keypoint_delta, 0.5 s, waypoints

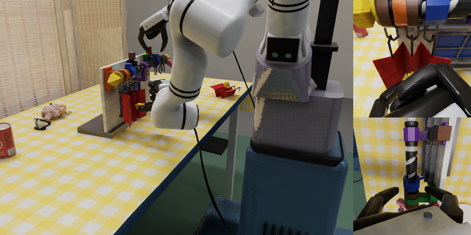R -75 154 1058, 0 100 -1, -93 0 35, 44, tips -7 68 134, -6 132 141, -14 89 85, -32 88 81, -51 93 79. L -104 290 847, -80 51 30, 36 1 93, 14, tips 13 77 132, 15 115 138, 20 86 84, 37 87 77, 55 94 72. Camera 391, 0 35 93, 100 0 0

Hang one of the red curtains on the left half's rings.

R500500500506500498494500502t500501500m500500500l500500500 L488500505495499487505500513t500500500l500500500
